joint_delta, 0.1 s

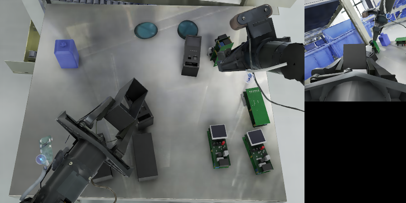R joints 14 89 -58 18 25 -24, 395 -176 111, 59 25 -77, -40 92 0, 54. L joints -77 68 -14 -57 -59 -116, 213 74 171, 85 -51 -8, -48 -71 -52, 40. Camera -4 20 712, 41 -1 -91, 1 -100 2

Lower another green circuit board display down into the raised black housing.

R500500500500500500499 L498504502498454499460
